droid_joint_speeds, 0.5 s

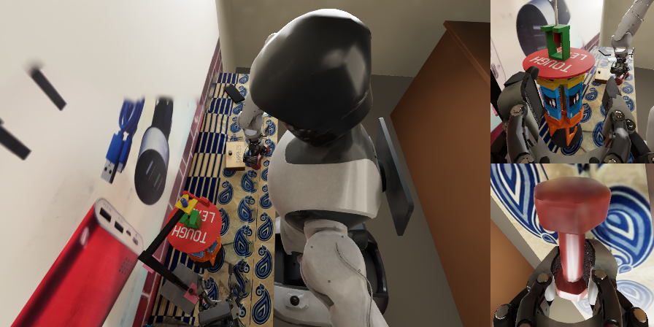R joints 50 -28 -99 -117 -27 -22 31, 160 -382 32, -24 8 -97, 91 -33 -25, 26. L joints -4 21 31 -119 56 -44 59, 256 254 374, 37 -92 16, -93 -37 0, 68. Camera 168 380 1055, 5 -57 -82, -100 -9 0

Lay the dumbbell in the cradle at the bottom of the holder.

[0.33, -0.09, -0.17, -0.15, 0.34, -0.11, -0.01, 1.00, 0.00, 0.00, 0.00, 0.00, 0.00, 0.00, 0.00, 0.44]
